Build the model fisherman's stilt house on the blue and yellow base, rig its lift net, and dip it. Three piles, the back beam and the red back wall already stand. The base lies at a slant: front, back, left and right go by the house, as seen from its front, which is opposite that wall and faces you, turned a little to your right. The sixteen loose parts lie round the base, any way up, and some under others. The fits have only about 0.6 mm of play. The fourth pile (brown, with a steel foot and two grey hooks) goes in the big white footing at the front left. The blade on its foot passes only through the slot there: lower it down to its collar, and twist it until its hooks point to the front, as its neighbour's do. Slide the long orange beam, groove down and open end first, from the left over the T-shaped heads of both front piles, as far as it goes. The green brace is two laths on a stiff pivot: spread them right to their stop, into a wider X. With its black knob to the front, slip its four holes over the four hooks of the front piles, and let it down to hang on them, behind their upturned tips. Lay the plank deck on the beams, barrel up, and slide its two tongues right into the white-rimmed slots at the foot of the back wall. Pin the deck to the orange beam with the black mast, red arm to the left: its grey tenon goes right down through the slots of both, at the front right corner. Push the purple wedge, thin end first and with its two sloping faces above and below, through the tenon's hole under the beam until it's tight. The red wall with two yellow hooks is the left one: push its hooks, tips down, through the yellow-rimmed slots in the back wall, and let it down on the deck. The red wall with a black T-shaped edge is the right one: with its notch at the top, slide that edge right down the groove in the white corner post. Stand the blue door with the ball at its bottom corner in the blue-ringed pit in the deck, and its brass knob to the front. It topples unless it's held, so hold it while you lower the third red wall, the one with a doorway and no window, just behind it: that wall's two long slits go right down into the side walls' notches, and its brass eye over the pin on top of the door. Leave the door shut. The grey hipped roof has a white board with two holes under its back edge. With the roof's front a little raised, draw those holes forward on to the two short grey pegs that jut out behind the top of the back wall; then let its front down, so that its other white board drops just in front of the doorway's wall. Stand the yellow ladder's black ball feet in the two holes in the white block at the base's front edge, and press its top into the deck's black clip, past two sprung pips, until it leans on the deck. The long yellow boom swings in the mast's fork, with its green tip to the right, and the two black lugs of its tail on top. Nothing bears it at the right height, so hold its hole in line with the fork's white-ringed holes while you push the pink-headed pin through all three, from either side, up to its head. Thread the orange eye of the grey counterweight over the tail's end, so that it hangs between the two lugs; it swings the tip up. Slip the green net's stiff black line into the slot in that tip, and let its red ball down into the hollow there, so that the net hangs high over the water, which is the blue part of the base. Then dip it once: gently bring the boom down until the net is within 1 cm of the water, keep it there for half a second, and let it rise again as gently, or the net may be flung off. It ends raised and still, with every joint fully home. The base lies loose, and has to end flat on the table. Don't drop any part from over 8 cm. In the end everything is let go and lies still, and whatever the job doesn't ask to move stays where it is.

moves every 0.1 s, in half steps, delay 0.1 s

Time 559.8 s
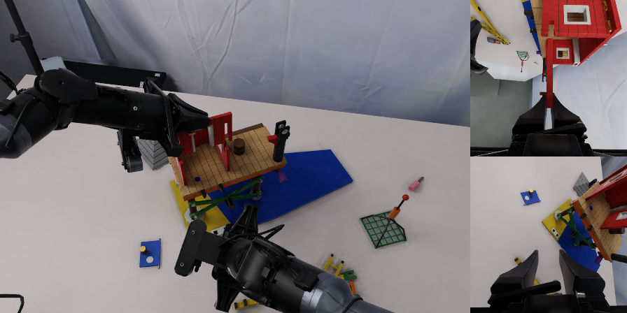C552 R494654314479586547532461586037 L488614355580551530464502593006

R427522512483518521500 L504504501
R421522515484518523500 L504504501
R424522517485518521500 L504504499
R418524518486518523500 L504504499
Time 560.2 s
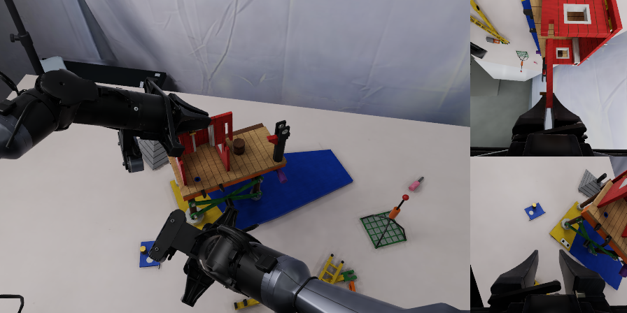C552 R485658315475588541544472586037 L488614355580551531464502593006

R414524520486518523500
R411526523486518523500
R411528523487518522500
R419528524489516520500
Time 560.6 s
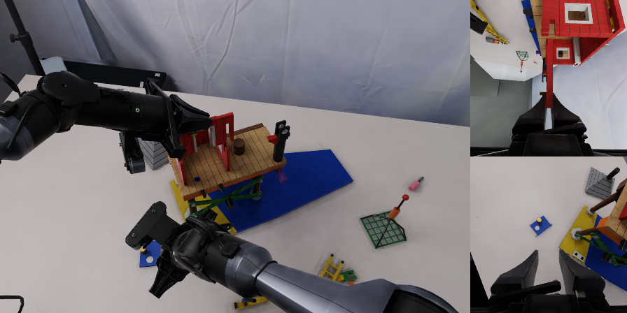C552 R472663317471589536555485582037 L489614355580551531463501593006

R429524524493514517500
R440518520494510515500
R456512515496508513500
R466512516498504511500
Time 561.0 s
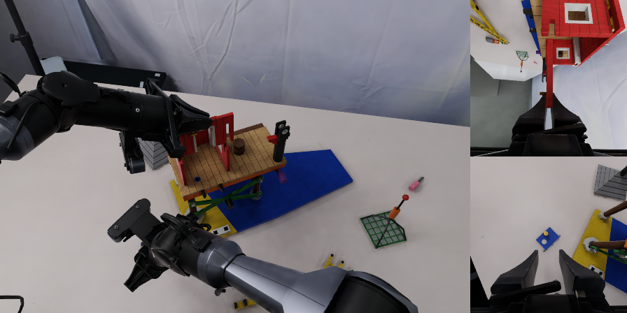C552 R461668320466588533562495578037 L489614355580551531463501593006

R472514517499504508500
R474514516501502506500
R478512516
R480510515
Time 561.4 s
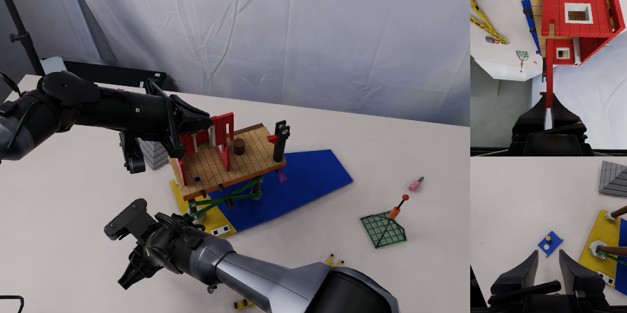C552 R458671321465588532564498577037 L489614355580551531463501593006

R478510516
R478510516
R480508513503502506500
R486502511
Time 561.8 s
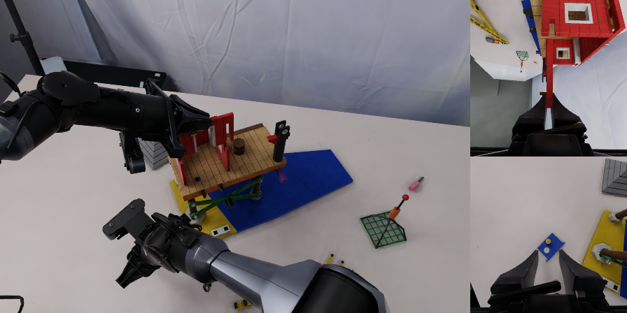C552 R457673322465588532564498577037 L489614355580551531463501593006

R487500508
R489498508
R489498508
R491498508
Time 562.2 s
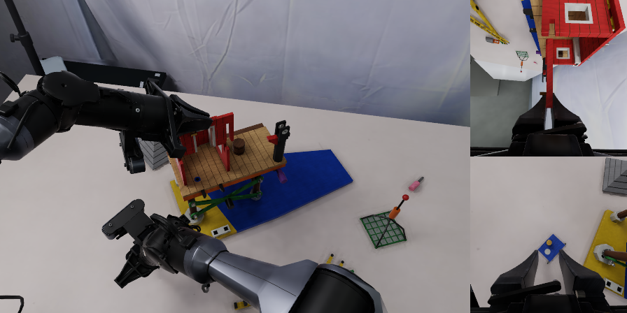C552 R456674322464588532565499576037 L489614355580551531463501593006

R491498508
R491498508
R495498505
R497498505
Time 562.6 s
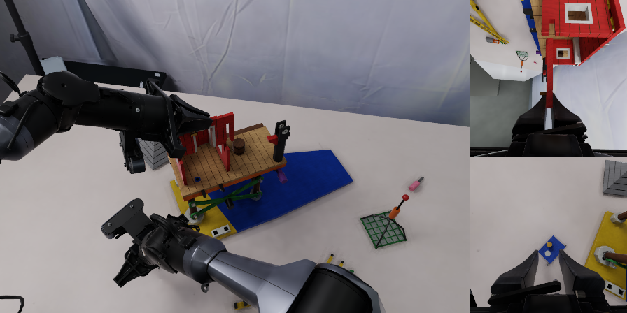C552 R455674323463587533565499576037 L489614355580551531463501593006

hold
hold
hold
hold
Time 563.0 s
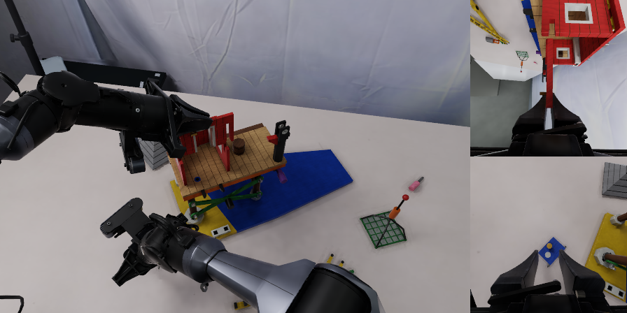C552 R454673323463587533565499576037 L489614355580551531463501593006

R499510508
R497520517500498498500
R496518515
R496518515
R496516513
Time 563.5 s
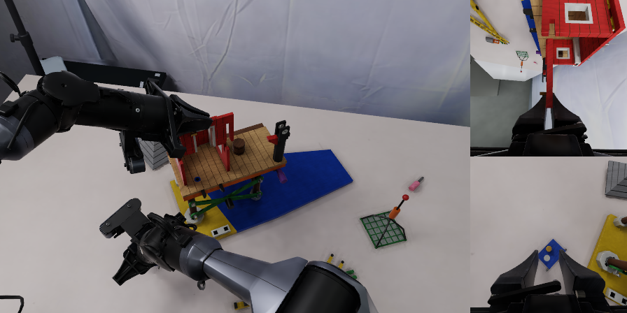C552 R453676324464587533564498577037 L489614355580551531463501593006

R496516513
R498512511
R498510511
R498510511
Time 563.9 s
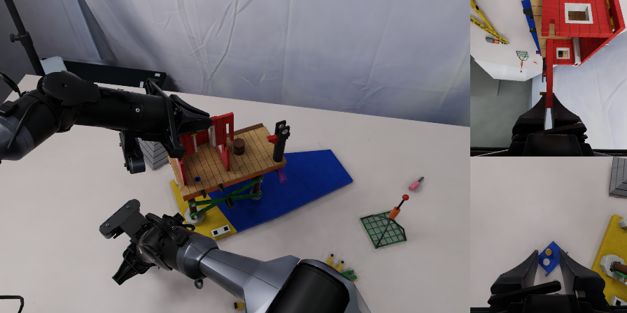C552 R452679325464587533564498577037 L489614355580551531463501593006

R498512511
R498514512
R500510510
R501504508
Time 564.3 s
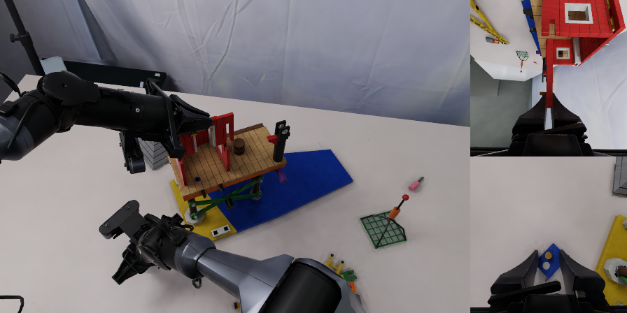C552 R451681326464587533564498577037 L489614355580551531463501593006

R501500506
R501498506
R503498504
hold
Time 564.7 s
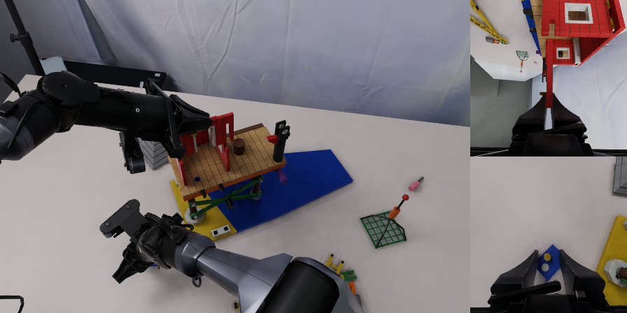C552 R451681327464587533564498577037 L489614355580551531463501593006

hold
hold
hold
R500500500500498500463
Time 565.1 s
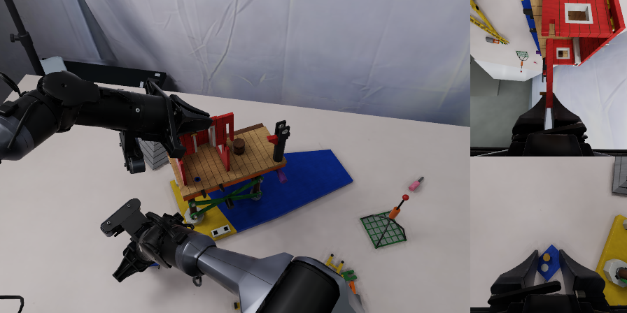C552 R451681327463587533564498576037 L489614355580551531463501593006

R500500500500498500463
R500500500500500500478
R502502500500500500490
R500502500500500500490
